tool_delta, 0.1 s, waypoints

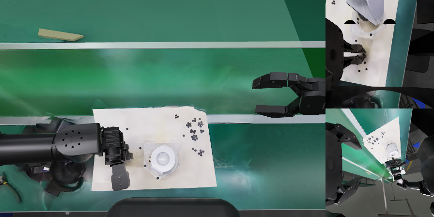R 247 459 218, -84 50 22, -44 -86 27, 108. L -152 749 77, 1 100 1, -98 1 -18, 9. Camera 762, 0 93 37, 100 0 0

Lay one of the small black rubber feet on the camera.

R500500500500500500499 L501503498498501500495
